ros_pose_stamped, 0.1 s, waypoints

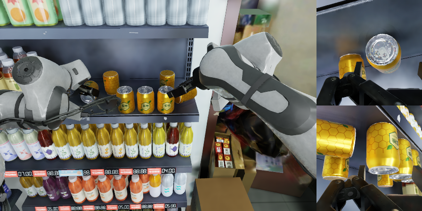R 519 59 104, 35 68 -65, -88 47 1, 75. L 509 419 67, 77 14 -62, -4 98 18, 89. Camera -108 2 474, 81 16 -57, 19 -98 0
right_pose: {position: {x: 0.5185, y: 0.0595, z: 0.1044}, orientation: {x: -0.467, y: 0.778, z: 0.219, w: 0.359}}
right_gripper: {position: 0.0748}
left_pose: {position: {x: 0.5089, y: 0.4186, z: 0.0671}, orientation: {x: 0.022, y: 0.901, z: 0.089, w: 0.424}}
left_gripper: {position: 0.0888}

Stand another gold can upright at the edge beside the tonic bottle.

right_pose: {position: {x: 0.5185, y: 0.0597, z: 0.1045}, orientation: {x: -0.467, y: 0.777, z: 0.219, w: 0.361}}
right_gripper: {position: 0.0750}
left_pose: {position: {x: 0.5053, y: 0.4158, z: 0.0671}, orientation: {x: 0.282, y: 0.856, z: 0.207, w: 0.380}}
